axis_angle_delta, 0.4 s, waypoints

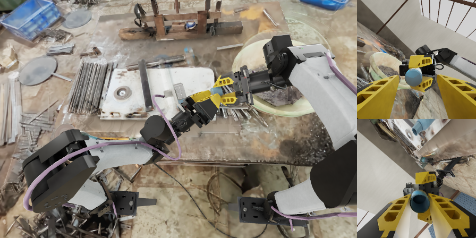R 311 -101 284, -3 95 -31, -67 -25 -70, 31. L 295 -80 286, 59 -75 30, -66 -25 71, 69. Camera 14 -36 700, 44 11 -89, 5 -99 -9

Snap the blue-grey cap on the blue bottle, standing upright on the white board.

right position: 0.0 0.0 0.0; gripper: 0.0
left position: 1.2 -1.3 -0.1; rotation: 0.58 0.72 -0.37 1.3; gripper: 7.0
